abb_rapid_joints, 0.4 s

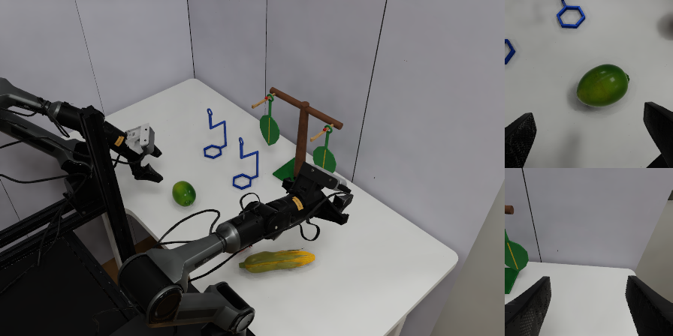R joints 0 47 -30 -12 4 8, 301 -311 315, 95 -2 -30, 0 -100 6, 69. L joints -38 42 -9 13 20 -14, 165 202 133, 55 -35 -76, -55 -83 -2, 100. Camera -341 -748 1080, 50 54 -68, 74 -68 0
T_ROB_R: MoveAbsJ [-0.5,46.7,-30.1,-11.8,4.3,8.0], vmax, fine, tool0;
T_ROB_R: g_MoveTo 68.8;
T_ROB_L: MoveAbsJ [-38.4,42.4,-8.7,12.6,19.8,-13.7], vmax, fine, tool0;
T_ROB_L: g_MoveTo 99.8;

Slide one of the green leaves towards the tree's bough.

T_ROB_R: MoveAbsJ [0.7,61.1,-29.8,-22.1,-15.3,14.0], vmax, fine, tool0;
T_ROB_R: g_MoveTo 61.1;
T_ROB_L: MoveAbsJ [-41.5,48.0,-6.3,12.8,13.0,-13.9], vmax, fine, tool0;
